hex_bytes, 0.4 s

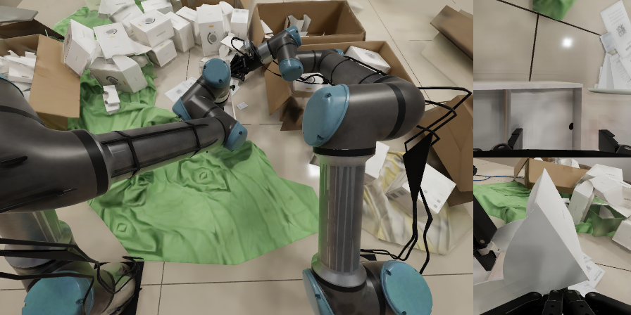R -41 613 713, -83 55 -2, -14 -18 97, 0. L -66 658 571, -6 91 40, -14 -41 90, 87. Camera 751, 1 89 46, 100 -1 0

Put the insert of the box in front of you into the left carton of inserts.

800800800800800800FFF7F67FC83380E801801006
